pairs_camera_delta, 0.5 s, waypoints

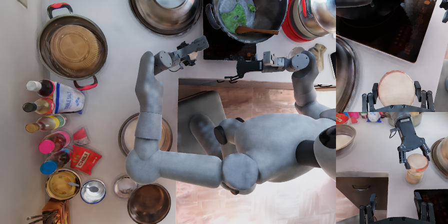R 258 -188 804, -97 2 25, -4 -100 -7, 69. L 97 -261 827, 53 -39 75, 45 88 14, 67. Camera 898, 20 6 -98

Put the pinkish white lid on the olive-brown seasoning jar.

R: position x=+0 y=+0 z=+0 grip=+1 | L: position x=-2 y=-1 z=+7 rotation rx=+0.0 ry=+0.0 rz=-0.1 grip=-41
